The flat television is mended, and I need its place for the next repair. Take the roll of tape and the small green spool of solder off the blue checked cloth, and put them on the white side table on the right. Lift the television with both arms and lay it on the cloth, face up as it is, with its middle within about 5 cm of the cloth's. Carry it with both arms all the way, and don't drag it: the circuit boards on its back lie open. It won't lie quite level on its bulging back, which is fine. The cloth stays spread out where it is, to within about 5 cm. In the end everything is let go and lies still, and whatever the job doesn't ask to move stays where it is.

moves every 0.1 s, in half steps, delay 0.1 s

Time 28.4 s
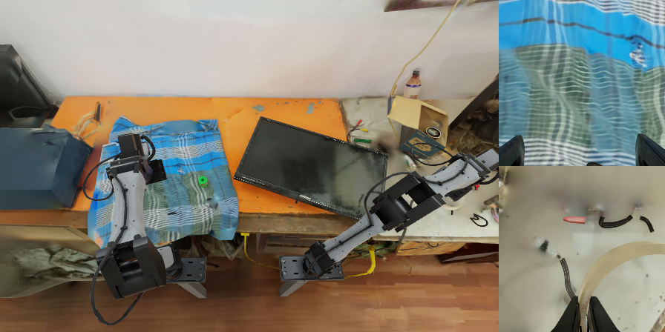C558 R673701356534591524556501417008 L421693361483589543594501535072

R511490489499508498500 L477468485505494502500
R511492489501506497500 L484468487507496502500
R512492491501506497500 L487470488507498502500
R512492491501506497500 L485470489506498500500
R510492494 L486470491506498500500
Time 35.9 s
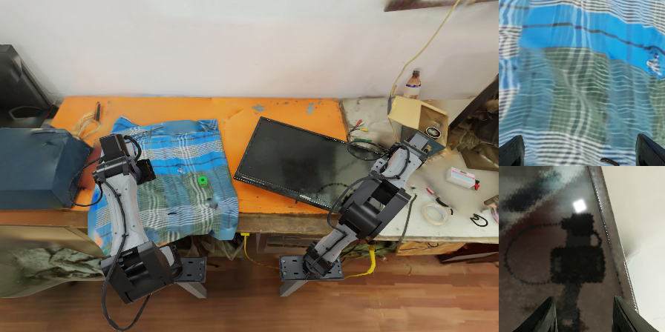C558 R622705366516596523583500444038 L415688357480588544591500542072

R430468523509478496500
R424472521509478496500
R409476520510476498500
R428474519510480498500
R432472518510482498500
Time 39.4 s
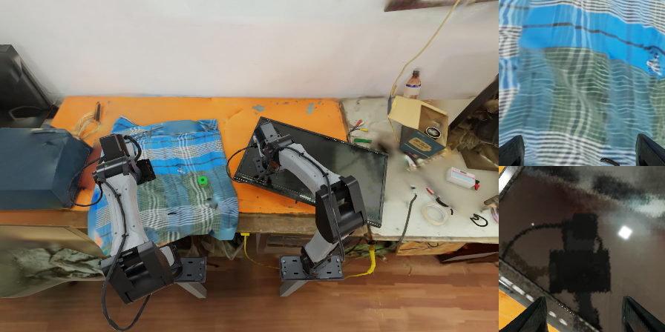C558 R520706376489595529594500535050 L415688357480588544591500542072

R422482509508482505500
R424482508507484506505
R421482507507482506505
R405482509507478506500
R422484502507482506500
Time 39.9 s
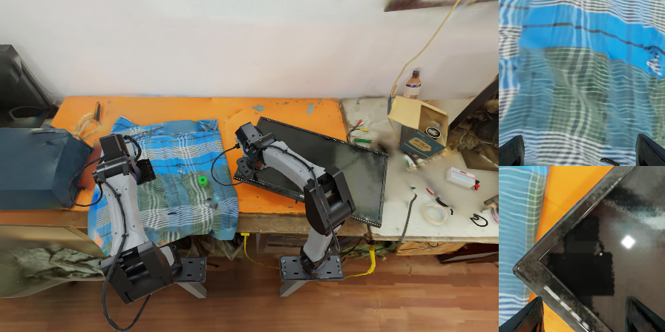C558 R505707377485595528588500547054 L415688357480588544591500542072

R422484502507482506500
R420482503507480506500
R403482505507476506500
R421484501504478505500
R422484498504478505506
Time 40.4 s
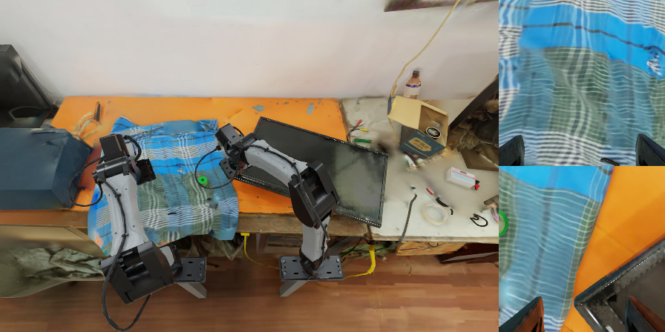C558 R489708377481594527582500558054 L415688357480588544591500542072

R419484497504476505506
R409486497504474505500
R422488492501476504500
R434488491499480503500
R448486492499484503500
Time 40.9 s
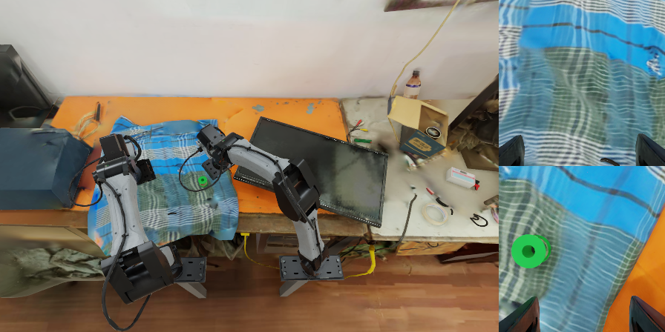C558 R475709378477594527574499568059 L415688357480588544591500542072

R450484492501484504500
R452486486499484503500
R458488486499486503500
R463486488500488504500
R470488490499488503500
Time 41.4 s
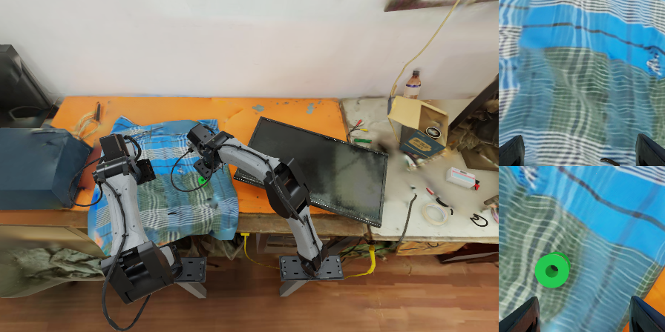C558 R467710378475594525569499572059 L415688357480588544591500542072

R469486491499488503500
R467484491500488504500
R467486487500488504500
R473486487500490504500
R479486489500492504500
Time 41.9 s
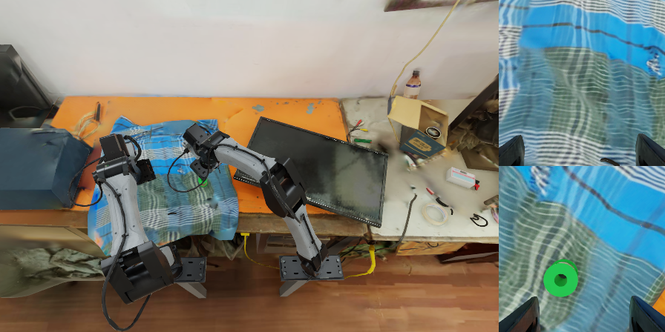C558 R464710378474594524567499575059 L415688357480588544591500542072

R483484489499494503500
R484484491500494504500
R484484491500494504500
R486486491500494504500
R486486492
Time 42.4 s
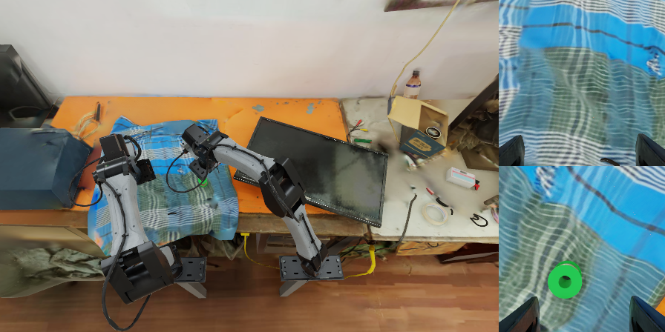C558 R463710378474594524566499575059 L415688357480588544591500542072

R492488495
R497492497
hold
hold
hold
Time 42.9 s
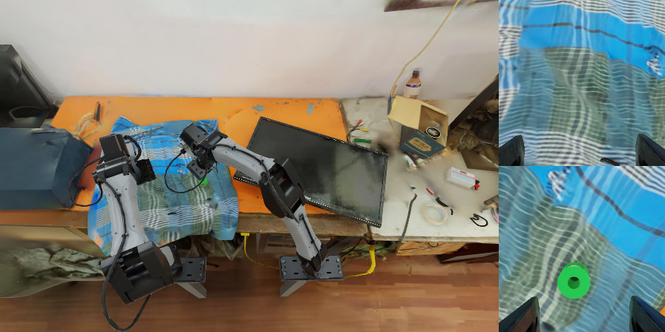C558 R462709377472593523564500577059 L415688357480588544591500542072

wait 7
R497522497
R495548491
R493572488500498500500
R493574488
R487562494
R487554499
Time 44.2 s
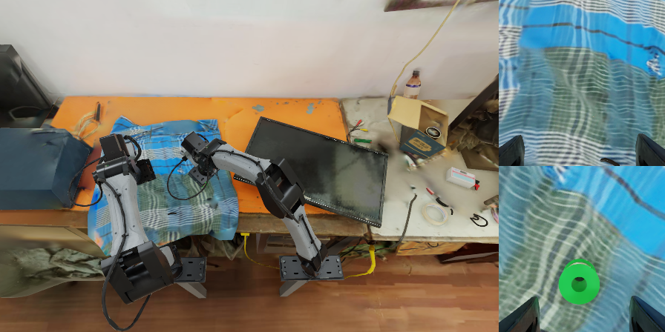C558 R462717374473594522563500578059 L415688357480588544591500542072

R489548500503500501500
R494548500
R496550500
R501554497
R503554497
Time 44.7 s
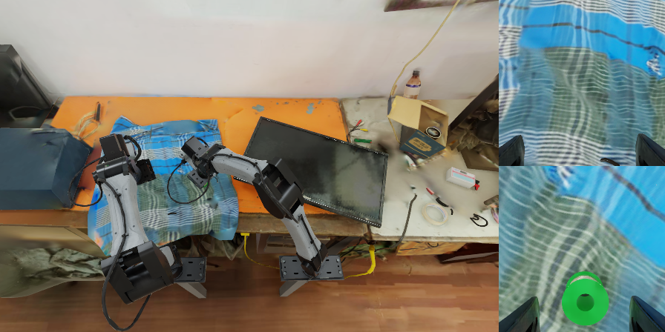C558 R460721375470592523562500578059 L415688357480588544591500542072

R503552497
R503550497
R503548497
R504542494497500497495
R504536494497500497495
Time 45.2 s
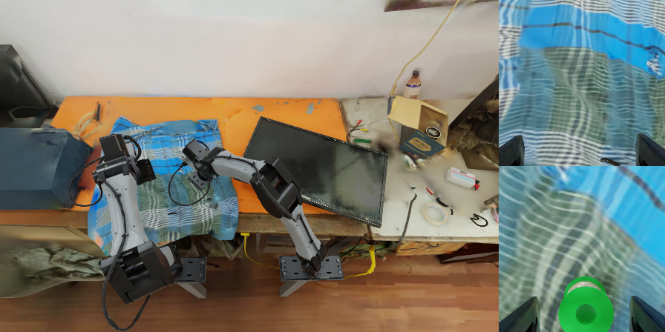C558 R460725375470592524562500578059 L415688357480588544591500542072

R507534495497500497490
R507532495498500494490
R507532495496500495490
R507528495496500495490
R505520496499500496490
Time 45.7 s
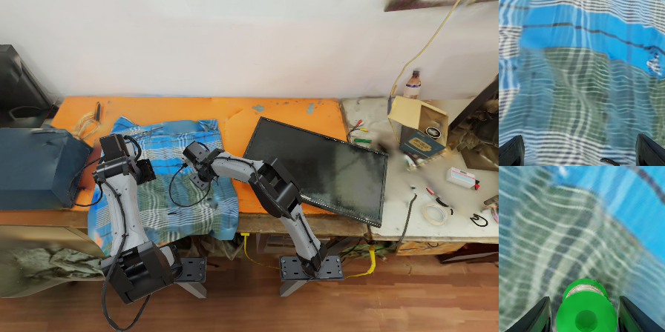C558 R460727375471593523562500578042 L415688357480588544591500542072

R501508497499500498490
R498500501500500500490
R498498501500500500490
R498498501500500500495
R498498501500500500495
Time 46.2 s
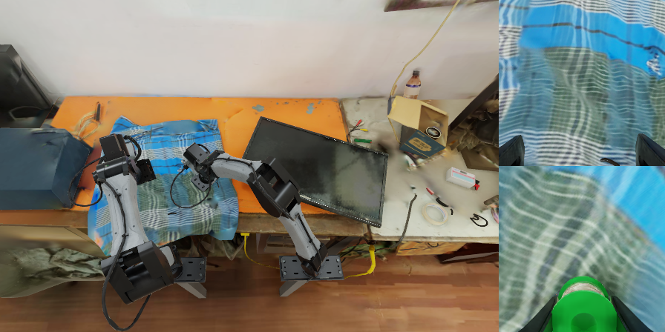C558 R461729374472593522562500578033 L415688357480588544591500542072

R498498501500500500495
R498498501500500500505
hold
hold
hold
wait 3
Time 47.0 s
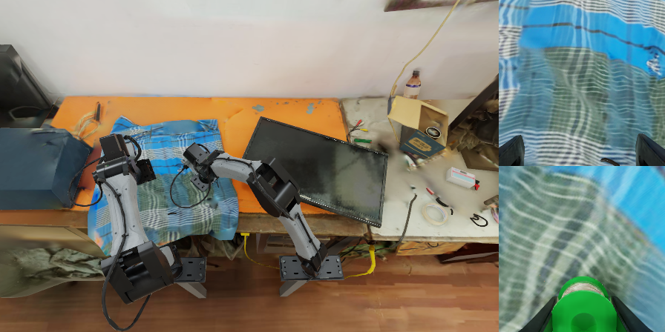C558 R460729374472593522562500578033 L415688357480588544591500542072

R500472500
R500446500
R500418500
R503400501
R506388498
R509404496
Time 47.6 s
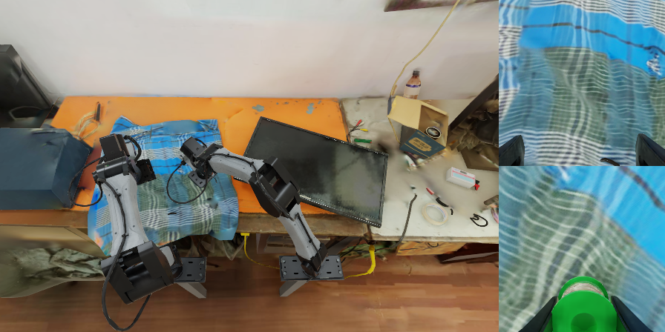C558 R460722375473594521562500578033 L415688357480588544591500542072

R531404497504508505500
R552404497503512503500
R566400500503516503500
R584418502504522505500 L506500504502498499500
R602444508503528503500 L512502508504498499500
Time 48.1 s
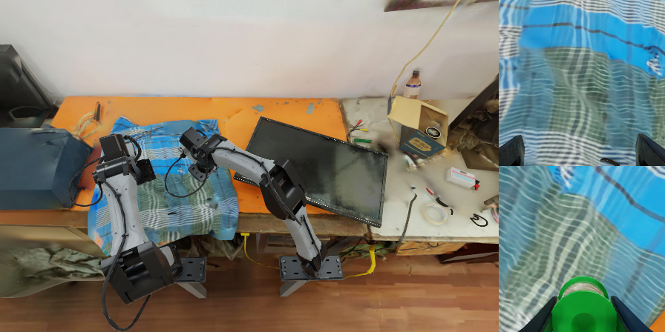C558 R463708373473594522564501577033 L415688357480588544591500542072

R612466508503532501500 L518504512505496496500
R582472511505526502500 L515504511505496496500
R577472511506526504500 L520504514507494495500
R578470513508526505500 L524504519510492494500
R595470513508530505500 L533506524512492493500
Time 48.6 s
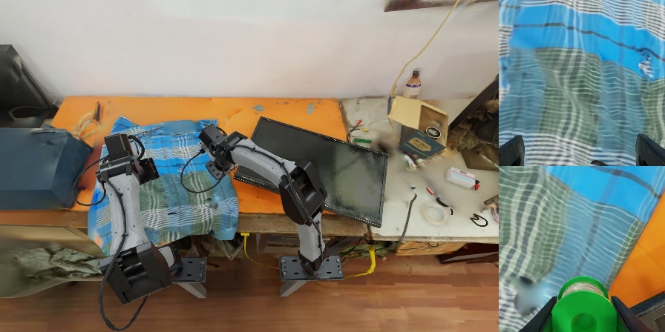C558 R480706373478595523574501567033 L418689359482587545590497543072

R575468516509526507500 L524502519511492496500
R573468517511526506500 L526502522513490495500
R577472515509526507500 L530502527515488494500
R592476512508530505500 L538504531516488492500
R576474514508526505500 L525502525512488493500
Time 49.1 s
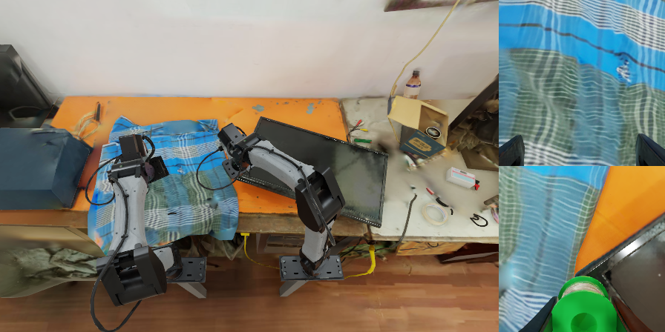C558 R495704374482595526583501555033 L425691363485585550589490544072

R573472512510524505500 L523500526515486494500
R579476510510526505500 L528500528515486494500
R597480508508530503500 L538506532516488492500
R578478508508526503500 L525502527512488493500
R576478507510524503500 L523502527514486492500
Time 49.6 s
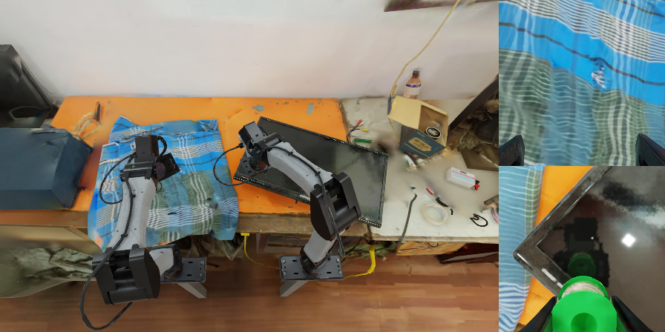C558 R511703375486594530591501542034 L432693367487583555587483546072

R581482503507524502500 L529504530514486492500
R597486501507528502500 L538510532513486491500
R578482502507524502500 L525508527512488493500
R576484496507522502500 L525506525512486493500
R580486495506524500500 L529506525513486491500
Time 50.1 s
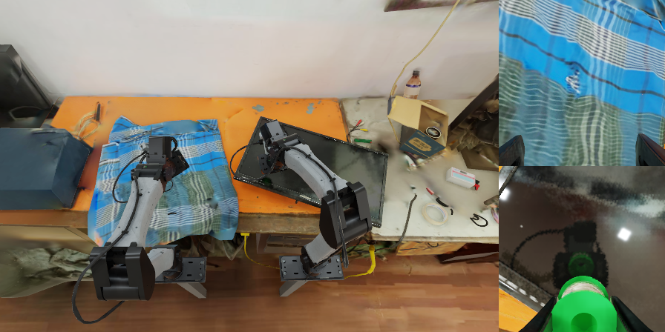C558 R525702376490594533596500528034 L439694371489579560584475549072

R596488493506528500500 L539508528515486488500
R577488494506522500500 L526508522512488491500
R576488490506522500500 L527508520511486489500
R581490488506522500500 L531506518513486489500
R597492486506526498500 L540508519512488487500
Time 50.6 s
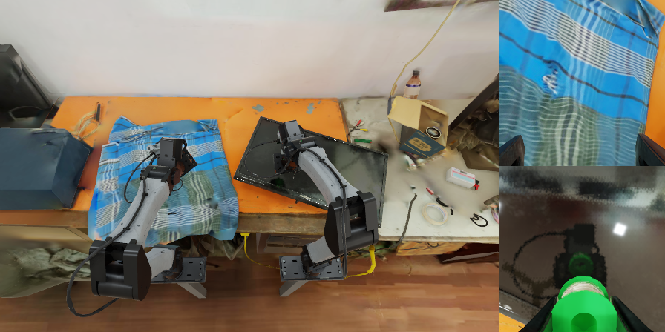C558 R539701376495594534599500513034 L446695375491576565580466550072

R575490488506520498500 L527508515509488490500
R569490484506518498500 L525506516511488489500
R575492482506520498500 L529506514513488489500
R592494477506524498500 L537510512512488487500
R573492483506518500500 L528506511509490490500
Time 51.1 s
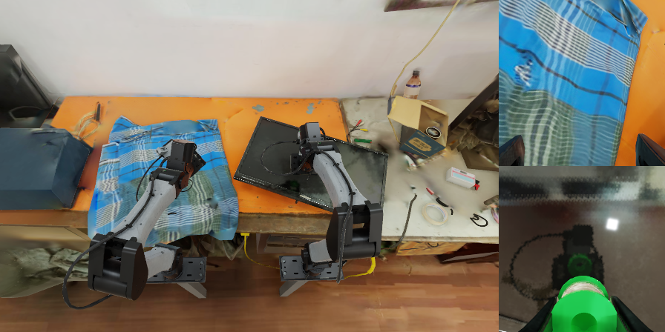C558 R555701374502593535600499497034 L454697376495573568575458551072

R567492480506518500500 L525506510510488487500
R571494479506518500500 L529506508509488486500
R587494475506524500500 L536510505511488485500
R567494480506518498500 L528506506508490488500
R563494480506516498500 L526504505508490488500
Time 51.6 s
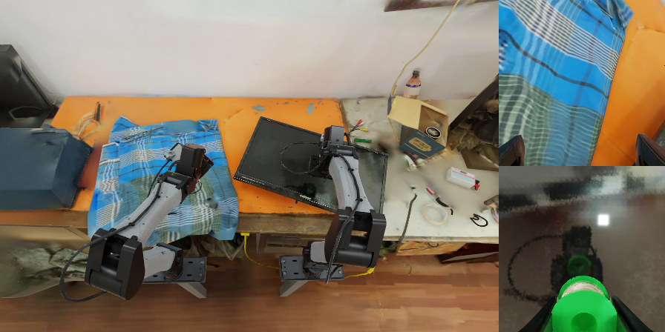C558 R571701371508593535598499480034 L461699377499570572569449551072

R567494479507518497500 L527504504509490486500
R584494472507524497500 L534508500509490484500
R567492479507518497500 L526506501508492486500
R563492480509518496500 L524504501508490486500
R569494478511518496500 L526504501509490486500
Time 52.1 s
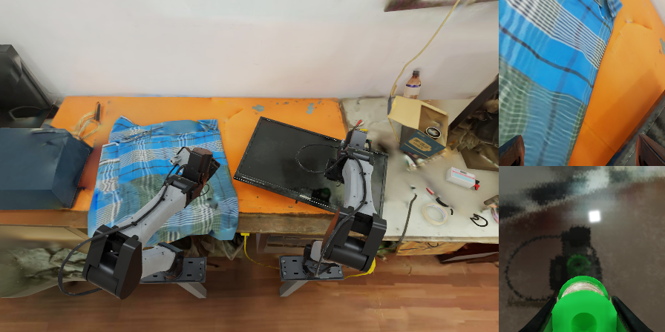C558 R585701367513593533594498467034 L467700376503567574563441551072

R584494472511524496500 L535506495509492484500
R565492479509518496500 L525506497508492488500
R559490481511516496500 L523502498508490486500
R565492479511518496500 L525502497509490484500
R582494473510524494500 L531504492508492482500
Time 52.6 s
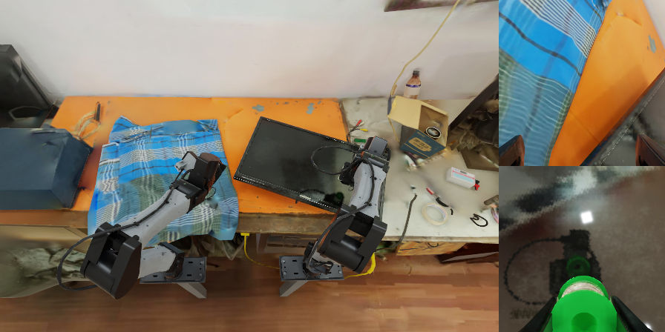C558 R598702362519593532588498453034 L473701375507564577556434550072

R565496479509520495500 L524502495508492486500
R563500480507518495500 L524500495508492486500
R569500478509520495500 L526498494509492484500
R585498469509526495500 L531502490508492482500
R569492478510520492500 L521502494508492486500
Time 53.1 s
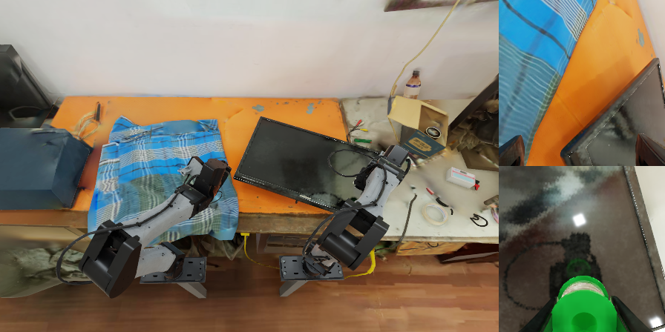C558 R612703356525592530580498440034 L480702372512561578549428548072

R568490482510518492500 L521500494509492486500
R575486482512520491500 L523500493509490484500
R591486474511526489500 L531504490508492482500
R573484483511520489500 L524500495507492484500
R573482483511518489500 L522502496507492484500
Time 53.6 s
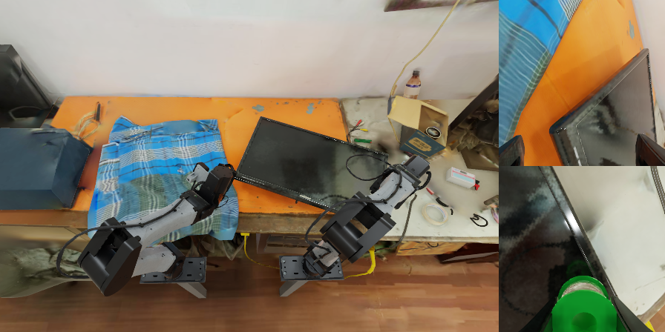C558 R625705349530592526569498428034 L486703370517557581541422547072

R580482480511522489500 L525502493509490484500
R595484470511528489500 L531506490508492482500
R575486478509520490500 L523504493508492486500
R573484478508520488500 L520502497507490484500
R579482476508524488500 L526500494509490484500
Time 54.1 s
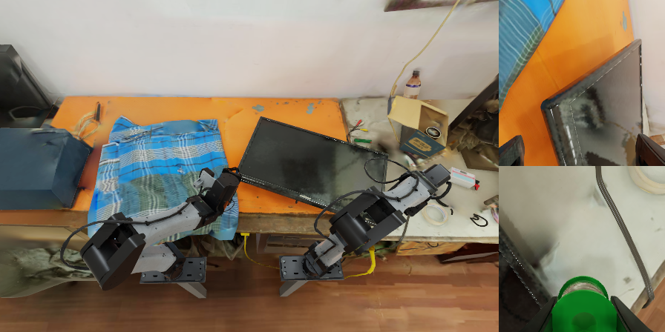C558 R638706344534591523559498419034 L492704367521553582533417545072

R589482470510528487500 L529502491508492482500
R578484474508524488500 L521502492507492484500
R566484477509520490500 L516500496508492486500
R557482482507518491500 L516498496506492487500
R557482480506518489500 L516502496505494490500
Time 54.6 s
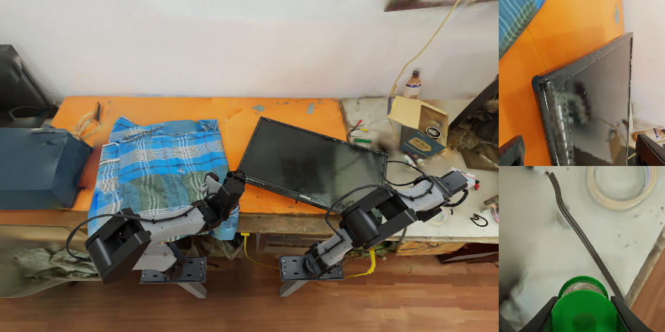C558 R650707339538590521548499412034 L497705365524548584524413542072

R551482482506516489500 L511502496505494492500
R545482483506516489500 L507502497504494494500
R541482484505514490500 L506504498504494494500
R539482485505512490500 L506502498502494495500
R537482484505512490500 L504504499503494497500
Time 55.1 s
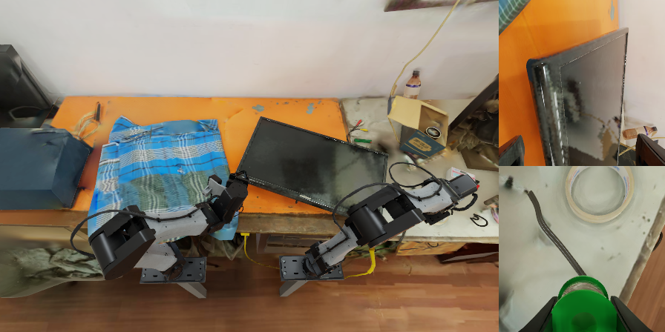C558 R655707337540590519542500409034 L500705364526545585519411541072

R537482484505512490500 L503504497503496497500
R537482484505512490500 L504504499503496497500
R532480488503510490500 L501504497
R526480490503508490500 L501504497
R520480490503508490500 L499504498
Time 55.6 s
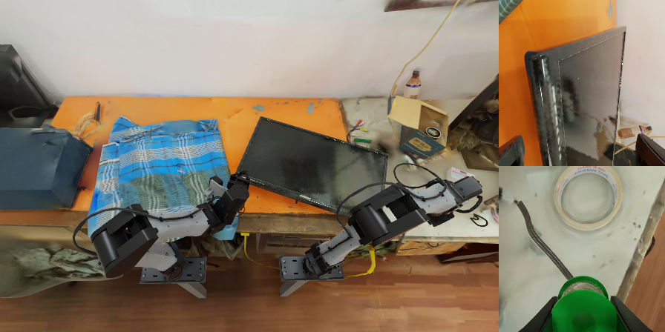C558 R659707336541589518539501408034 L501705364526544586517410540072

R517482489503508492500 L497506499
R518482491503508492500 L497506499
R518484491503506492500 L497506499
R516484492503506492500 L497506499
R511486496502504493500
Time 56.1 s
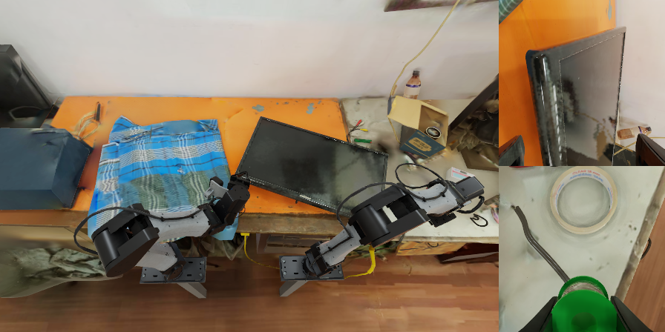C558 R660706335543589518537501407034 L501705364526543586516410540072

R506488500
R503490501
R501490502
R501492502
R498492501
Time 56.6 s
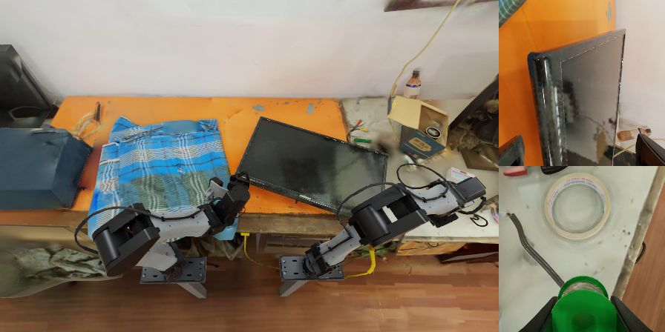C558 R661706335545588517536500407033 L501705364525543587516410540072

R498492501
R498494501
R498494501
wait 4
R507528502498500505500
R514554503496500512500
R521582505494500517500
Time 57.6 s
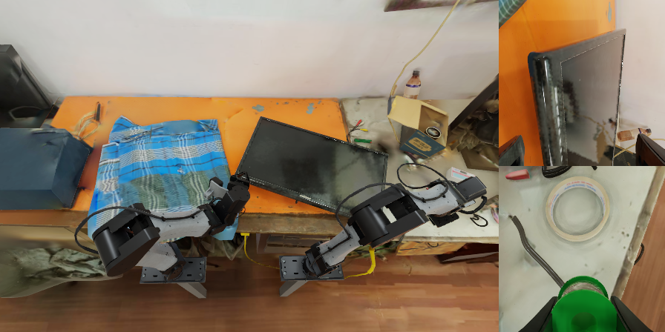C558 R661705335545587518536500407033 L501705364525543587516410540072

R524602506491500521500
R516604502492500523500
R513582499494500517500
R511564500495500510500
R508556499498500507500
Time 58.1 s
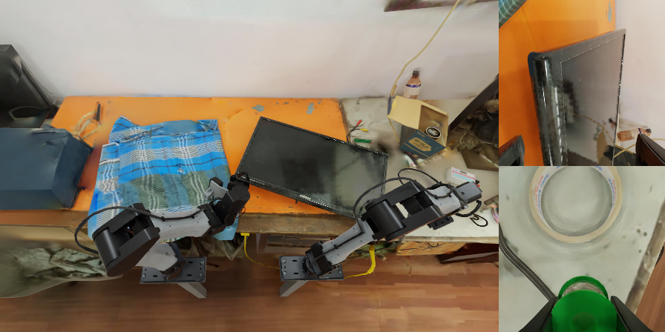C558 R665719336537592514536500407033 L501705364525543587516410540072

R503556497498500507500
R500558496497500508500
R495558493497500510500
R490558491495500510500
R487558490495500510500
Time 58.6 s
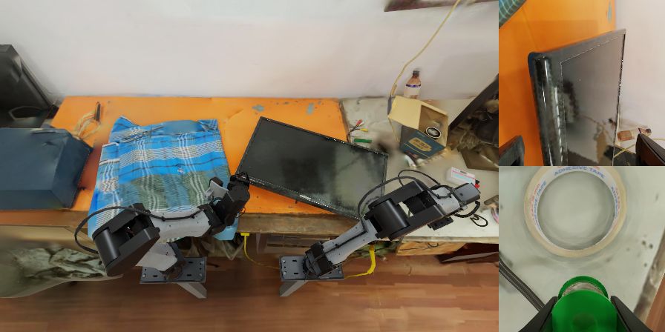C558 R668722337538591515536500407033 L501705364525543587516410540072

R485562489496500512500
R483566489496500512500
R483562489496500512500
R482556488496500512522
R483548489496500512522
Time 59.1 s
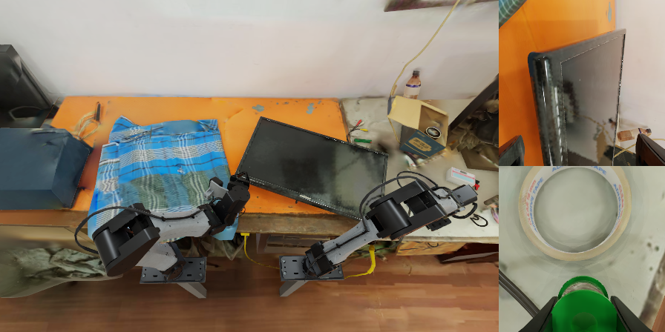C558 R668724337539591515536500407037 L501705364525543587516410540072

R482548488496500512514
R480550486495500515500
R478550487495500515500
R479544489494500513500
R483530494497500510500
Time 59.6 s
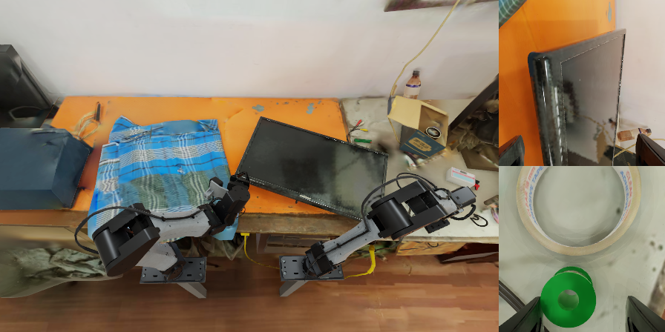C558 R667728336537592514535500406055 L501705364525543587516410540072

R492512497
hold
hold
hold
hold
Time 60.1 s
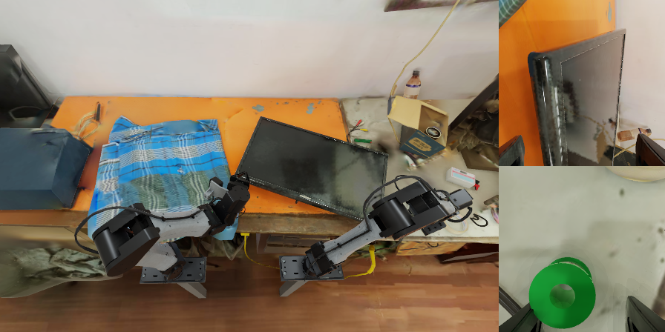C558 R666730336534593513535500406055 L501705364525543587516410540072

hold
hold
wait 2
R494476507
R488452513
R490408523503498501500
